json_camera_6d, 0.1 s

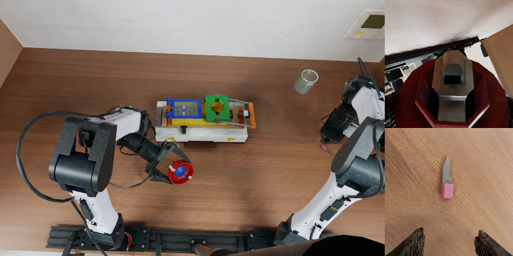R 464 30 846, 9 51 86, -65 68 -33, 41. L -42 130 756, 80 58 18, 60 -80 -9, 79. Camera 836, 2 -45 -89
{"right": {"position": [0.464, 0.030, 0.846], "rotation": [0.751, 0.529, -0.395, -0.654, 0.680, -0.331], "gripper": 0.041}, "left": {"position": [-0.042, 0.130, 0.756], "rotation": [-0.089, -0.175, 0.981, 0.597, -0.797, -0.089], "gripper": 0.079}}

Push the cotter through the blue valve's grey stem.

{"right": {"position": [0.472, 0.041, 0.856], "rotation": [0.721, 0.540, -0.434, -0.685, 0.650, -0.329], "gripper": 0.042}, "left": {"position": [-0.041, 0.130, 0.756], "rotation": [-0.089, -0.175, 0.981, 0.597, -0.797, -0.088], "gripper": 0.038}}
